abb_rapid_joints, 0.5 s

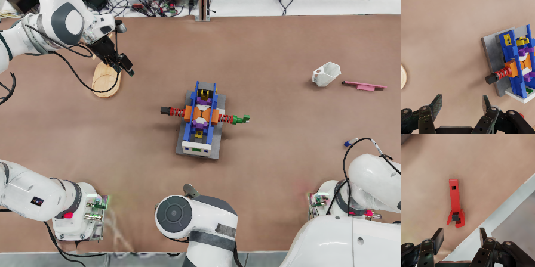R joints -29 -29 121 -110 33 125 122, -100 94 202, -7 6 -100, -71 -70 1, 59. L joints -24 -5 6 -129 -24 120 24, 449 309 263, -13 -33 -94, -45 -82 35, 67. Camera -86 22 1039, 34 0 -94, -1 -100 0
T_ROB_R: MoveAbsJ [-29.3,-29.1,120.8,-109.9,33.3,124.8,122.2], vmax, fine, tool0;
T_ROB_R: g_MoveTo 59.1;
T_ROB_L: MoveAbsJ [-23.9,-5.3,6.2,-128.9,-23.7,120.3,23.6], vmax, fine, tool0;
T_ROB_L: g_MoveTo 67.0;

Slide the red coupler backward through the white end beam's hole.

T_ROB_R: MoveAbsJ [-39.7,-43.4,128.1,-97.1,38.0,121.0,119.1], vmax, fine, tool0;
T_ROB_L: MoveAbsJ [-23.3,-7.0,5.5,-129.7,-23.7,120.1,24.4], vmax, fine, tool0;
T_ROB_L: g_MoveTo 66.9;
